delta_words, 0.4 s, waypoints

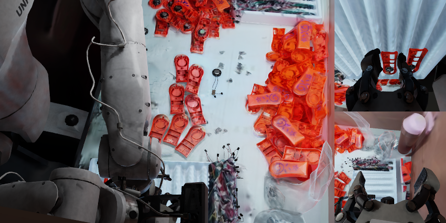R 56 740 171, 82 58 -4, -5 0 -100, 120. L -65 911 286, 0 100 -3, -100 0 4, 37. Camera 953, 0 87 50, 100 0 0

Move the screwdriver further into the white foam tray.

L up 2 tipaway 0 open 13
